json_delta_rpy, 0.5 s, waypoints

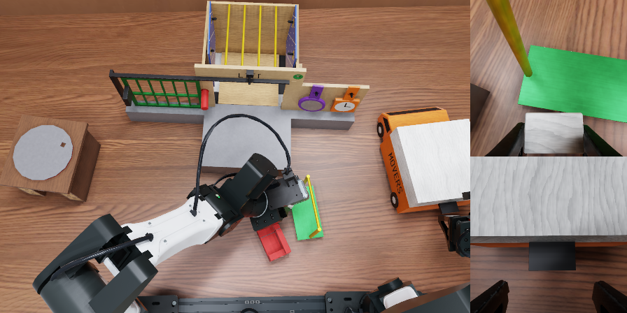R 166 -411 106, 53 5 -85, 10 -100 0, 60. L 221 -71 50, 17 -62 -76, -96 -28 1, 34. Camera 32 31 893, 33 0 -94, -2 -100 0

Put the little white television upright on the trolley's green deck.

{"right": {"position": {"x": 0.0, "y": 0.0, "z": 0.1}, "rotation": {"roll": 0.1, "pitch": 0.0, "yaw": 0.0}}, "left": {"position": {"x": 3.3, "y": -9.8, "z": 9.9}, "rotation": {"roll": -1.4, "pitch": -0.8, "yaw": -1.0}, "grip": 0.31}}
